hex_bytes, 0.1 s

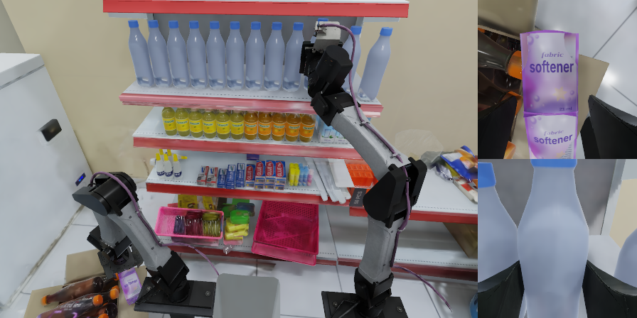R 238 245 840, 16 -34 93, 98 -2 -18, 53. L -417 928 542, -26 89 38, 84 1 55, 75. Camera 1228, 0 61 80, 100 0 0

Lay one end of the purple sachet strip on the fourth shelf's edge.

800800800800800800D927FC7F080780080080031B
